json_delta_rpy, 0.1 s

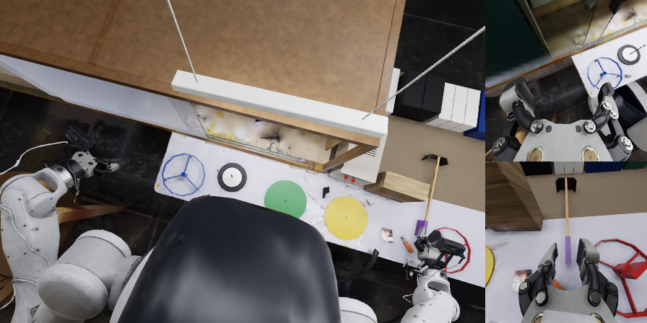R 276 -665 48, 92 -7 -39, -7 -100 0, 38. L 257 447 213, 74 -30 -60, -39 -92 -2, 120. Camera 183 0 1027, 17 4 -98, 25 -97 0

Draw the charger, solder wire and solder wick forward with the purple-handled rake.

{"right": {"position": {"x": 3.6, "y": 0.0, "z": -8.3}, "rotation": {"roll": 0.1, "pitch": -0.1, "yaw": 1.0}, "grip": 0.32}}
